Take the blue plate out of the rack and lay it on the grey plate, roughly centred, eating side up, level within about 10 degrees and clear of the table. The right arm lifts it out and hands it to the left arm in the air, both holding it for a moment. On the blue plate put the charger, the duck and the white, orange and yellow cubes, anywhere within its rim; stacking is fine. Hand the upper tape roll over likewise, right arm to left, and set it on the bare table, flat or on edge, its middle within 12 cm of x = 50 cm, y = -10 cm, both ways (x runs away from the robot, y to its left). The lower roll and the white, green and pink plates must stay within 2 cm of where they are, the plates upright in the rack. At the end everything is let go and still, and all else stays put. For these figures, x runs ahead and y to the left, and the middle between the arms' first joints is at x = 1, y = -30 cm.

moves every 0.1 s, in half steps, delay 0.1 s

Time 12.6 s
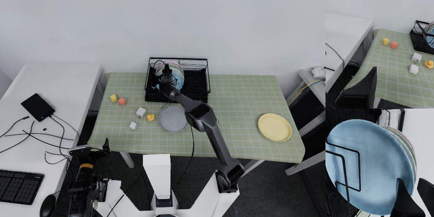C556 R504698448508545589499411545028 L417698337497534594599486508100

hold
R500500500500500500472
R500500500500500500472
R500500500500500500486
R500496500502500502495
R500498500502500502495
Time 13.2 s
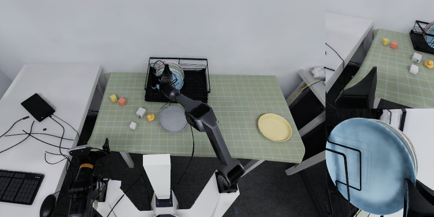C556 R504698448509545589497411546006 L417698337497534594599486508100

R500498500502500502495
R502486500501500506495
R506474501501502510495
R510454501503502516495
R516432501502502522495
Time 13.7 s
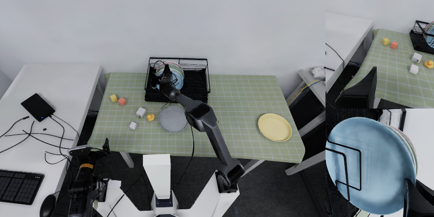C556 R504698448508545589498411546005 L417698337497534594599486508100

R520406502504502528495
R524380502507500531495
R526364502509500533496
R524352504511498533496
R522358504511498531496
